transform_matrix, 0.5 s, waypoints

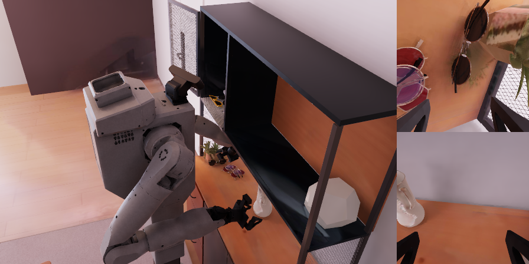R 366 -238 303, 93 2 -36, 2 -100 0, 89. L 587 418 93, -6 54 -84, -15 82 55, 64. Base. Head 17 57. Camera -327 -1143 1521, 34 75 -56, 91 -41 0
right matrix: 0.364 0.016 0.931 0.366 0.005 -1.000 0.016 -0.238 0.931 -0.001 -0.364 0.303; gripper: 0.089
left matrix: -0.987 -0.148 -0.057 0.587 -0.155 0.824 0.545 0.418 -0.034 0.547 -0.837 0.093; gripper: 0.064
base: 0.000 0.000 0.000
head: 0.303 1.003

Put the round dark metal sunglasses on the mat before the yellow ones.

left matrix: -0.988 -0.140 -0.062 0.591 -0.151 0.822 0.549 0.432 -0.026 0.552 -0.833 0.072; gripper: 0.054
